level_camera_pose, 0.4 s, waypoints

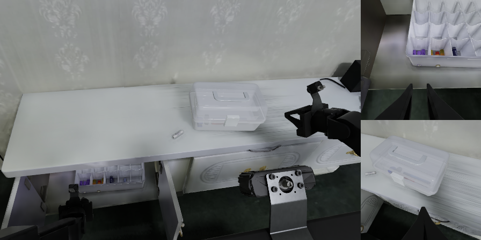R 382 504 515, -42 58 70, 85 -1 52, 0. L -254 905 398, -17 61 78, 98 2 19, 20. Base. Camera 1022, 9 73 67, 99 -12 0
R596626379458558570585499552000 L436726350483561578598502519020 B500500500

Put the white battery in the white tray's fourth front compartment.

L439707340492567573600502510019
